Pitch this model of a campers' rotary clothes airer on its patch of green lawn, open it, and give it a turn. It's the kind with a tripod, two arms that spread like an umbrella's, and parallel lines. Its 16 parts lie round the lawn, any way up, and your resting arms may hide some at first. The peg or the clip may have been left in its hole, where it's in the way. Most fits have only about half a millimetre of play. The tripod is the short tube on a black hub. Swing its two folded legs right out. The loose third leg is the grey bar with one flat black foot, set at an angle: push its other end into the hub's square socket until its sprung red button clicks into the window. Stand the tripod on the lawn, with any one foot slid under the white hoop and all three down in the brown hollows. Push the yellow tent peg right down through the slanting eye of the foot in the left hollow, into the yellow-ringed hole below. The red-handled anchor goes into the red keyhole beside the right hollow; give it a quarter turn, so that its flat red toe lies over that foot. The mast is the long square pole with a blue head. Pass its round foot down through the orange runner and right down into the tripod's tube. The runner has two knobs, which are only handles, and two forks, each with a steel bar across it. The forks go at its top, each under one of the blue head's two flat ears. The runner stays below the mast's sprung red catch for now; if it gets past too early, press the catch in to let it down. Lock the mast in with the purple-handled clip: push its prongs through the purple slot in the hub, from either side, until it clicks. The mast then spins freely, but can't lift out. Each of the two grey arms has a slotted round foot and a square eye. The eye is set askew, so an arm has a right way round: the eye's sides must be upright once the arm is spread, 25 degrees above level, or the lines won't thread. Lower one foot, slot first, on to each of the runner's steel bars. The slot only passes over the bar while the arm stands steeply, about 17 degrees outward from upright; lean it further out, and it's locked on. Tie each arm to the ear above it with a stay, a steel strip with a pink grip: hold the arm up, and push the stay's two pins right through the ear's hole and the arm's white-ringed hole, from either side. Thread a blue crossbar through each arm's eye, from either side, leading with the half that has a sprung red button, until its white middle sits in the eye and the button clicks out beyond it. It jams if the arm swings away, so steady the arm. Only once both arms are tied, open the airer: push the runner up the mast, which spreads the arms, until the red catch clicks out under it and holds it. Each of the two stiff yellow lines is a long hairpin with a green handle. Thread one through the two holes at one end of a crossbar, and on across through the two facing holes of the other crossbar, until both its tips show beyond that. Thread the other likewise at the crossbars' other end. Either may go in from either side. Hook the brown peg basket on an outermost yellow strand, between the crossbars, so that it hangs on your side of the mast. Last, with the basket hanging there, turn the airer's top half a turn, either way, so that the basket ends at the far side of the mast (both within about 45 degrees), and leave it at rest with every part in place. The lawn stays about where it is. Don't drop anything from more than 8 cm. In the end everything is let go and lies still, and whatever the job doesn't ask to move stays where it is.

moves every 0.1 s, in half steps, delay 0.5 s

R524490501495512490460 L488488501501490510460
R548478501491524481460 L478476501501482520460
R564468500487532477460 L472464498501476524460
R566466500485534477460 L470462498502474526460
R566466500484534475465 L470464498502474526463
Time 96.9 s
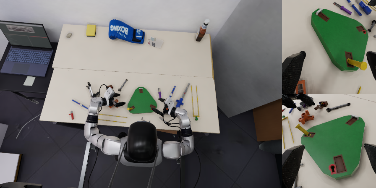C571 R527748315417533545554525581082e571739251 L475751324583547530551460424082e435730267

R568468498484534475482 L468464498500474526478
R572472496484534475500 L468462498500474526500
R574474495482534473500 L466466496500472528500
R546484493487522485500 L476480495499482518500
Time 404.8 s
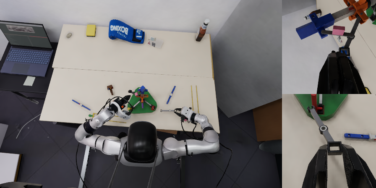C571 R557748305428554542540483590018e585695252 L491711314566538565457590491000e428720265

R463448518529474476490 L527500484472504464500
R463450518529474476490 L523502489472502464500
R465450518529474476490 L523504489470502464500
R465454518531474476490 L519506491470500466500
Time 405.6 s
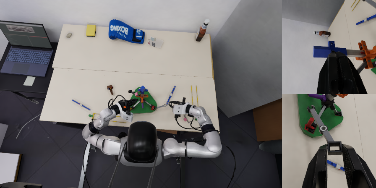C571 R546729311432561541503446584018e584690248 L500709309584521550499592462000e434730267

R465456520531474476490 L515512491470496468500e450452473
R467458522531476476490 L515516489468494468500e452448475
R467458522531476476490 L517516487468494464500
R467460522533476476490 L515520489468494462500
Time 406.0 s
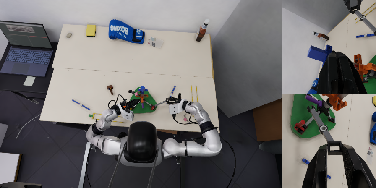C571 R540722314434563541481434572018e584689251 L502710309586512550520582446000e435732264

R467460522533476478490 L511526489468492466500
R467462522533474478490 L508530494466490468500
R467464524533474478490 L506534496466490472500
R467468522533476476490 L506538498466488474500
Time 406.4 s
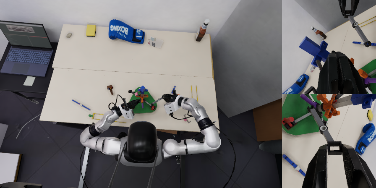C571 R534716317437566542461427556018e583688256 L503713310584507555538565434000e431729260

R467472522533476476490 L502544500464488476500
R467478520531478480490 L502546500466488476500
R471484518525482484490 L502542498471488480500
R477486513521486489490 L504532496477492483500e507508484
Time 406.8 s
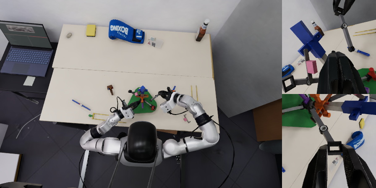C571 R528711320440566544443425535018e581687262 L504719310580502560554542427000e432731256

R481490509516490493490 L504522496483494487500e502502492
R482494507512492497490 L506518496485496489500
R482496505510494497490 L506514494487498489500
R482498503508494498490 L506512494489498489500
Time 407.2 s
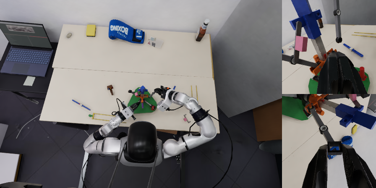C571 R523709322442567546430430515018e579686266 L503727311574505567565519427000e435736252

R484500503506494498490 L506512494489498491500
R486502505506494500490 L506510494489498491500
R486502503506496500490 L506508494492500493500
R490498503 L508504494496500494500
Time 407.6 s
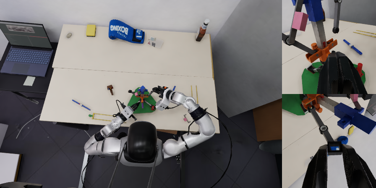C571 R521709324443567548427432507018e578686268 L502731311571508570570509429000e436737250

R490496501 L509498491e496496502
R492494500 L509494491e494494504
R492494500 L509494491500504496500
R492494500 L509492491500504494500
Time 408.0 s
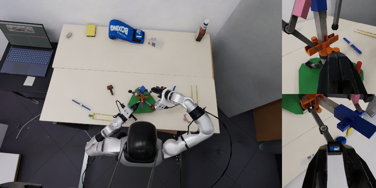C571 R520710324443566549425434504018e578686269 L502734312569510572572502431000e436737249

R492494500 L507492492500504496500
R492494500 L507492492500504496500
R492494500 L507492492
R492494500 L507492492
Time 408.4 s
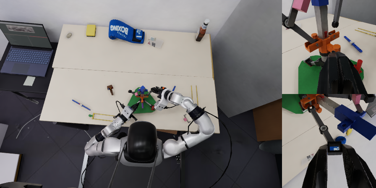C571 R520711324444566549425434503018e578686269 L502735312568510572573502431000e436737249

R494494500 L507492492
R496494502 L508492494
R498496502 L507492492
L507492492
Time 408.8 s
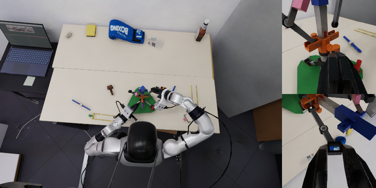C571 R519711324443566549425434503018e578686269 L502735312568511572573501431000e436737249

L507492492
L507492492
L507492492
L508492494
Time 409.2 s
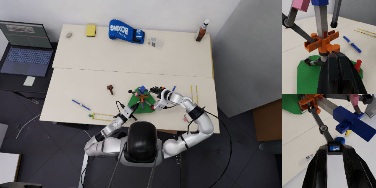C571 R519710324443566549425434502018e578686270 L502735312568511572573501431000e436737249

L506496496
L504498496
L504498498
R498508502498498500490 L504498498
R496514502496498498490 L504498498
R496516500 L504496498
R498516498500500500490 L502496498
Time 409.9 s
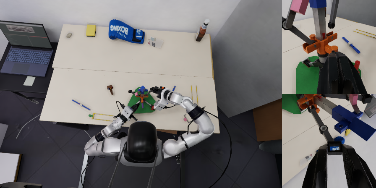C571 R519710324443566549426433502018e577686270 L502734311569510572572501431000e436737249

R500518498 L502496498
R498516496
R498514498
R498514498
R498516498
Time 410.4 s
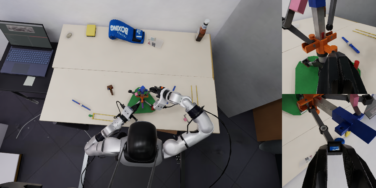C571 R518712325442566548426433502018e577687271 L502734311569510571572500430000e436737249

R496522496
R496520494
R498520492
R499520490496498494490
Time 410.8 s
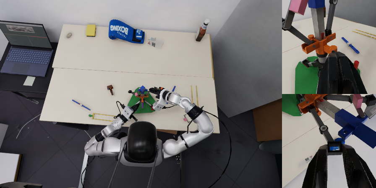C571 R518713325442565549426433502018e577687271 L503734311569510571572500430000e436737249

R497520490496498494490
R499520490496498496490
R499518490494498496490
R499520490494496496490
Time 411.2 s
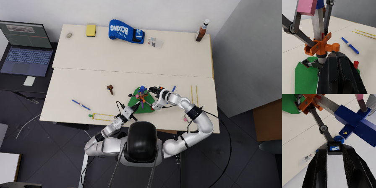C571 R517713326442563551427432502018e578687271 L503734311569510571572500430000e436737249

R499520490494496494490
R499520490494496494490
R499518490494498496490
R502518492494498496490
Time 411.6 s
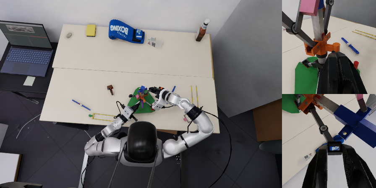C571 R517713326442563552427432501018e578687271 L503734311569510571572500430000e436737249

R499518490494498496490
R499520490494498494490
R499520490494498496490
R500510494496498498490
R500500498500498500490
R500498502498484498490
R500496506498470498490
R503496510498460496490
R505496510498456496490
R505496510496454496490
R507494510498454498490
R510494503498470498490
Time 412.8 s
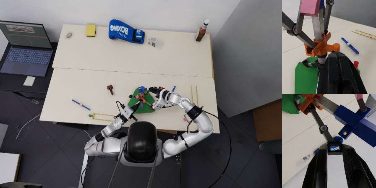C571 R517713326438563547427432496018e576688273 L503734311569509571572500430000e436737249

R514494501500488498490
R510494497
R500494496
R498494496
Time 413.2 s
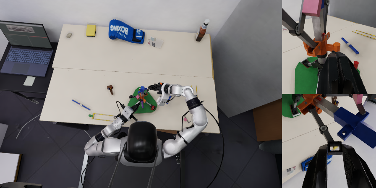C571 R516713329428565526430432476018e570688280 L503734311569509571572500430000e436737249

R498494496
R498494496
R498494496
R498494496
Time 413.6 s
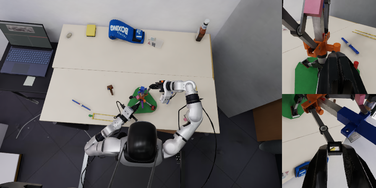C571 R518713329428565523431433474018e567689283 L503734311569509571572500430000e436737249

R498494496
R498494496
R498494496
R498494496
R498494496
R498494496
R498494496
R498494496
R498496496
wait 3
R496498502500490500490
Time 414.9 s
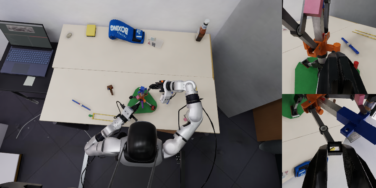C571 R518713329428565523431433473018e566689284 L503734311569509571572500430000e436737249

R494496504502478500490
R500498508504484498490
R516502507
R512502503
R506504502
R504504502
